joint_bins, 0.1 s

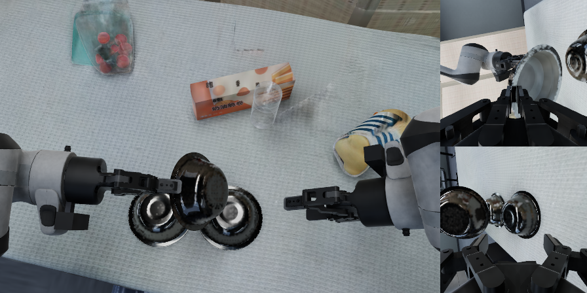R joints 11 9 -12 -144 63 117 -105, 391 -94 123, -15 77 -62, 12 -61 -79, 76. L joints 14 6 8 -158 -80 91 -140, 351 128 194, 22 -97 -9, 15 12 -98, 8. Camera 206 4 785, 37 10 -92, 26 -96 0

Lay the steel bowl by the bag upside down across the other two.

128 128 128 128 128 128 128 227 127 132 127 129 126 129 129 0
